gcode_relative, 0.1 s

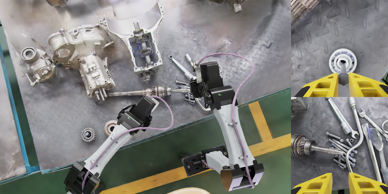R 306 -347 210, 41 -5 -91, -12 -99 0, 19. L 275 -103 84, 17 -24 -95, -83 -56 0, 11. Camera 130 -64 1187, 20 -7 -98, -33 -94 0

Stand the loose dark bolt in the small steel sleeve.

T1 G91 G1 X0.0 Y0.0 Z0.0 A0.0 B0.0 C0.0 S17.8
T2 G91 G1 X0.0 Y0.0 Z0.0 A0.0 B0.0 C-0.2 S0.0
